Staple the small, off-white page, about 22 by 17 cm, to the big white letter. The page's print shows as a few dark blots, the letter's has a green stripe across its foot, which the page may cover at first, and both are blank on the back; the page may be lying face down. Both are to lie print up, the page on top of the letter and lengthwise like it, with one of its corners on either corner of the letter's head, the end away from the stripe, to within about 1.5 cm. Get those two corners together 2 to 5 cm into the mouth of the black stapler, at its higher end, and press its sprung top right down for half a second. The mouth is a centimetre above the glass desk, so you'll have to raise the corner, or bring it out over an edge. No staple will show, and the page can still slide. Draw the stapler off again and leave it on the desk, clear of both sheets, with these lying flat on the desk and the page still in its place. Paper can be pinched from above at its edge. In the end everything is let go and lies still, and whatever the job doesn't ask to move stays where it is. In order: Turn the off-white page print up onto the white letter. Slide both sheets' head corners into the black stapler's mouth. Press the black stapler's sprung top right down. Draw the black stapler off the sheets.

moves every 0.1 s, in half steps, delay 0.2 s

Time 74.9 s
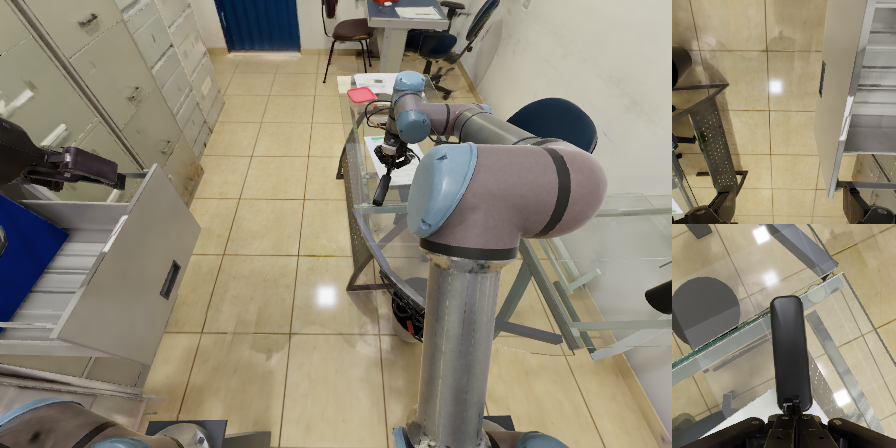C554 R548670426500600500410500543000 L411579321500588547400501498088

R494506499500488500500
R493506501500488500500
R494506499500490500500
R494504499500492500500
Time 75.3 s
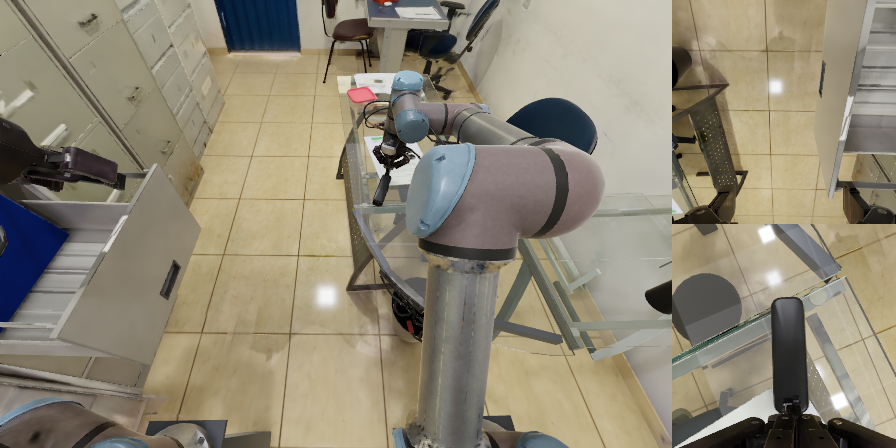C554 R547670426500600500408500538000 L411579321500588547400501498088

R496504500
R498506499
R498506499
R498506499
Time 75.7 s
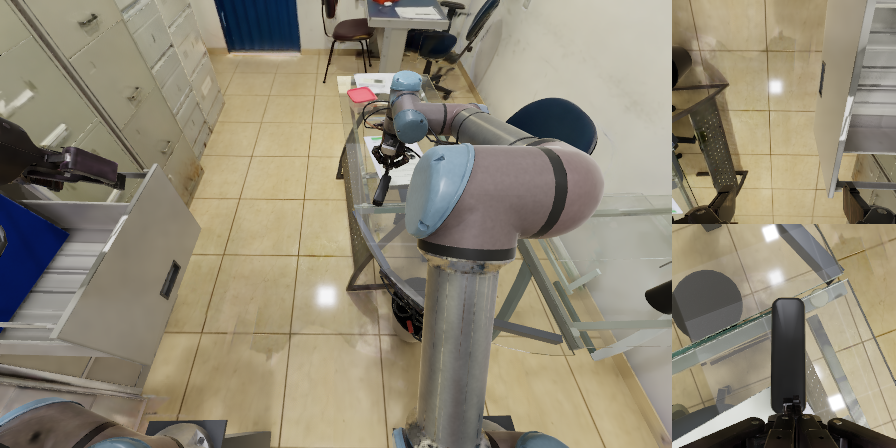C554 R546670426500600501406500535000 L411579321500588547400501498088

R498504499
R500504500
R500504500
hold
hold
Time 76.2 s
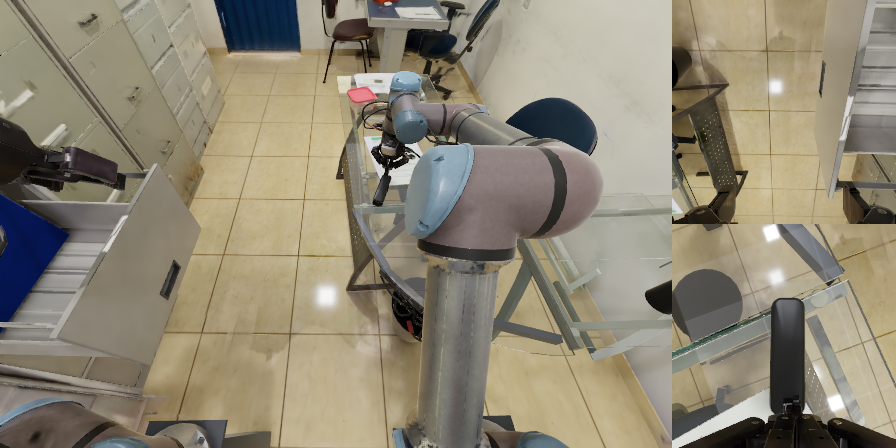C554 R546670426500600500406500535000 L411579321500588547400501498088

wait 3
R502500501
R503502499
R503506499
R503508499
R503508499
R503510499
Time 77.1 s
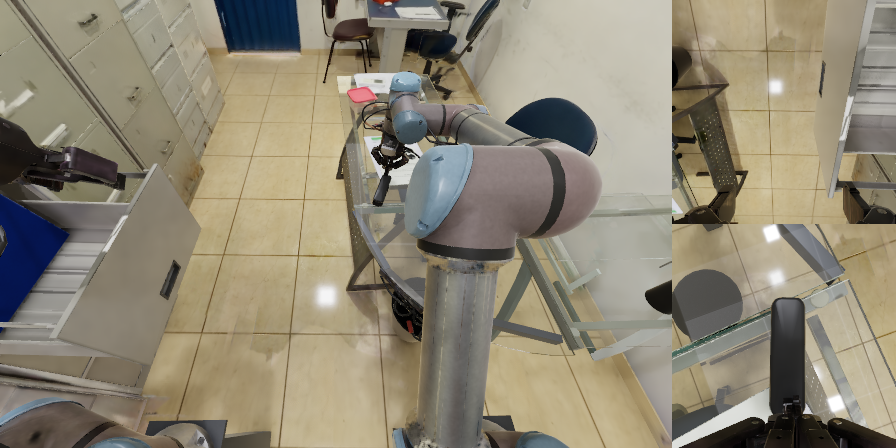C554 R546670426500600500406500535000 L411579321500588547400501498088

R503510499
R503510499
R503510499
R503512499
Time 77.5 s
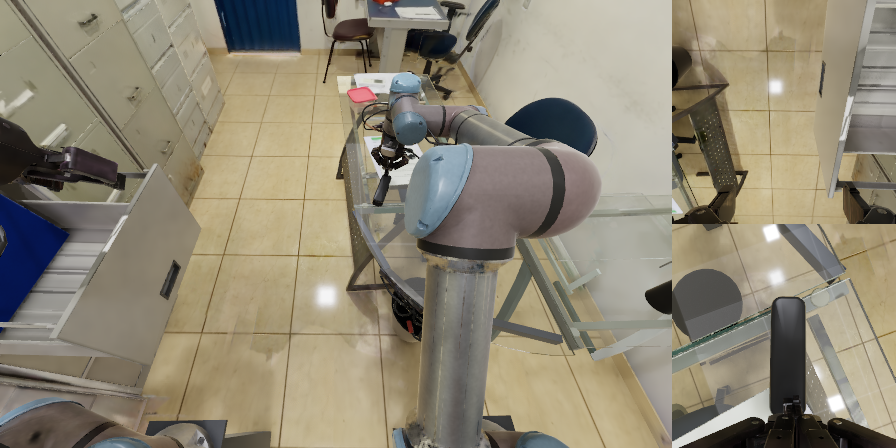C554 R546671426500600500406500535000 L411579321500588547400501498088

R503512497
R503512497
R503512497
R503510499
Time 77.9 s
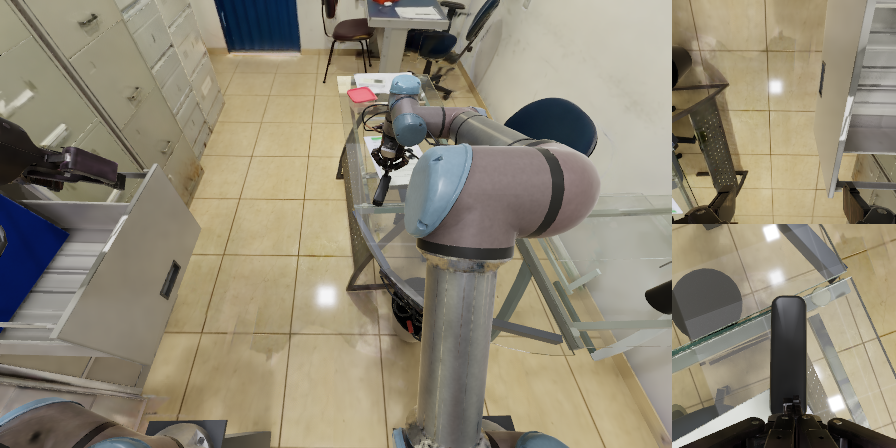C554 R546672426500600500406500535000 L411579321500588547400501498088

R504510500
R504510500
R504510500
R503512497
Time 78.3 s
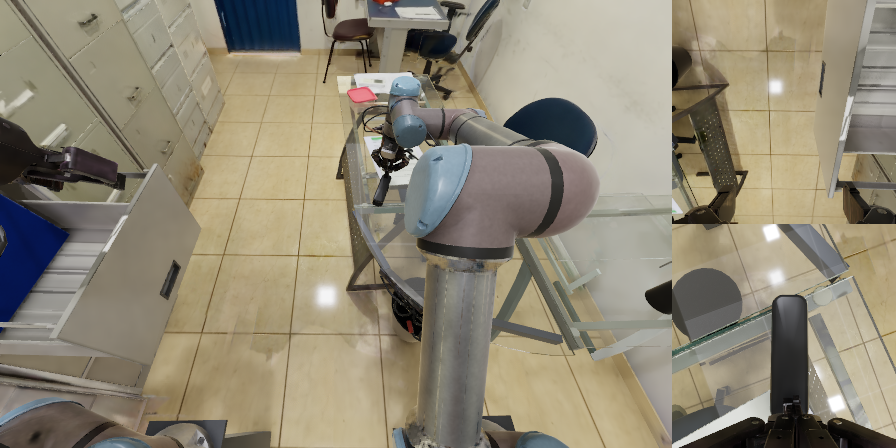C554 R547673426500600500406500535000 L411579321500588547400501498088

R503512497
R503512497
R500500500
hold
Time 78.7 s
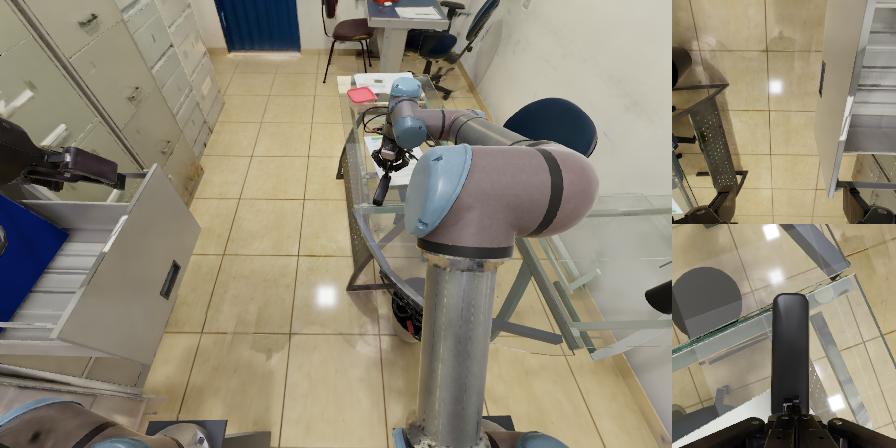C554 R547674426500600501406500535000 L411579321500588547400501498088

R500498500
R500496500
R500494500
R500494500
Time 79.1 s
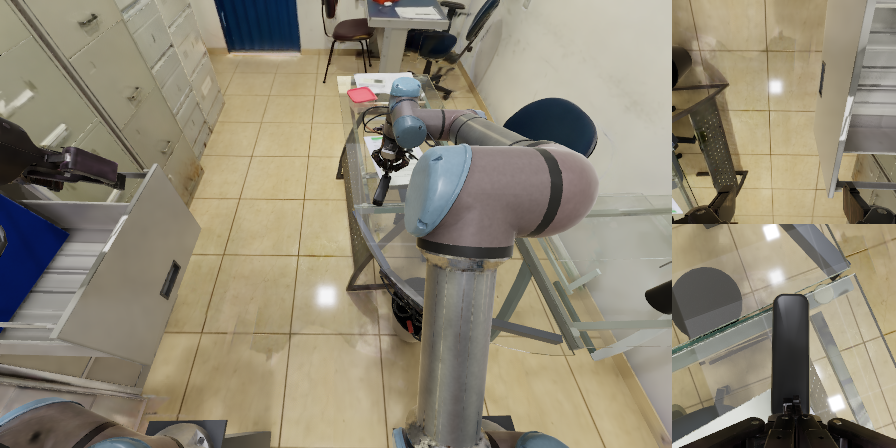C554 R547673426500600500406500535000 L411579321500588547400501498088

R501500498
R501502498
R502506496
R500508496
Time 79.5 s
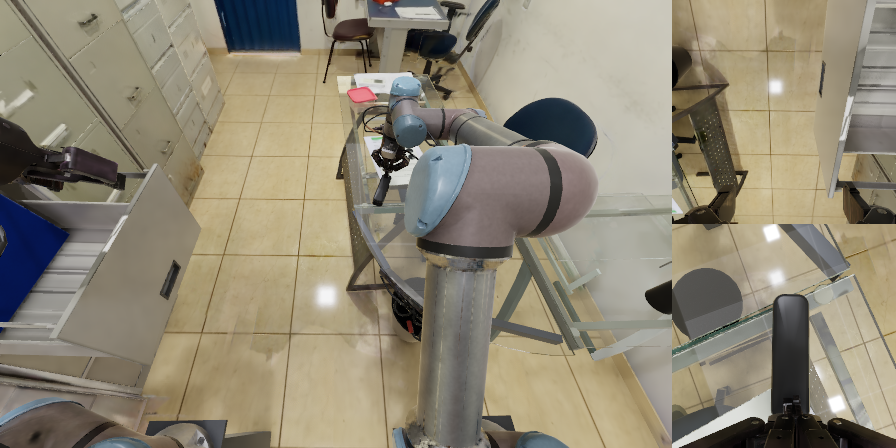C554 R547673426500600500406500535000 L411579321500588547400501498088

R500510496
R501510494
R501510494
R501512494
R501514494
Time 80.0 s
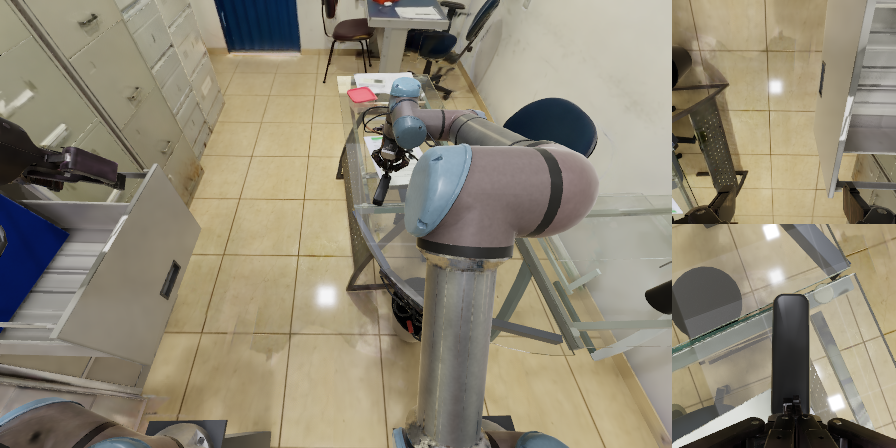C554 R547674426500600501406500535000 L411579321500588547400501498088

R502516495
R502516495
R502518495
R502520495
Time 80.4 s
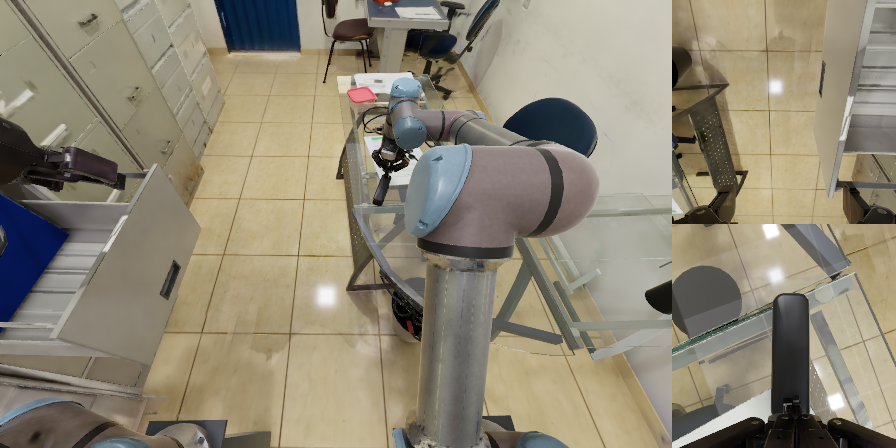C554 R547674426500600502406499535000 L411579321500588547400501498088

R502522495
R502524495
R502522495
R502520495
R502518495
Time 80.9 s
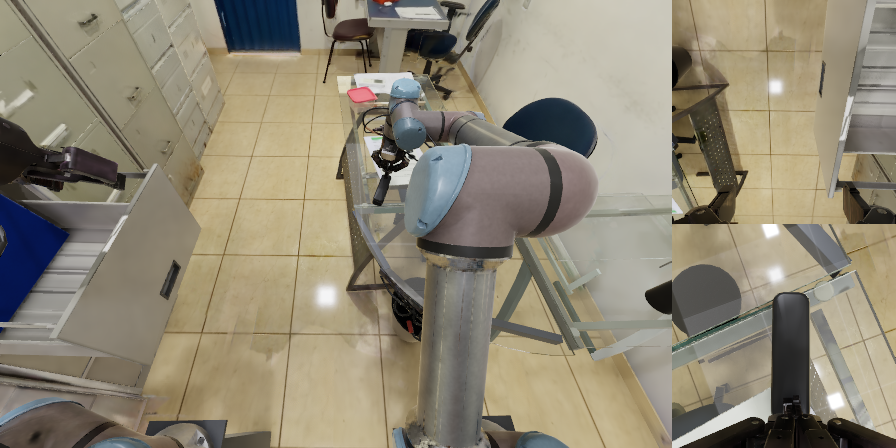C554 R547675427500600502406499535000 L411579321500588547400501498088

R502516495
R502516495
R501514494
R501514492
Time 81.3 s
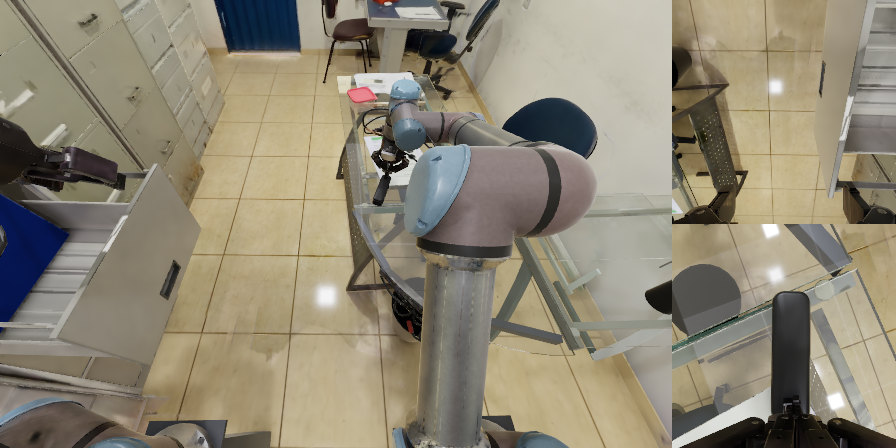C554 R547675427500600502406499535000 L411579321500588547400501498088

R501514492
R501514492
R501516492
R502518495
R502520495
R502520495
R502522495
R502522495
R502522495
R502522495
R502520495
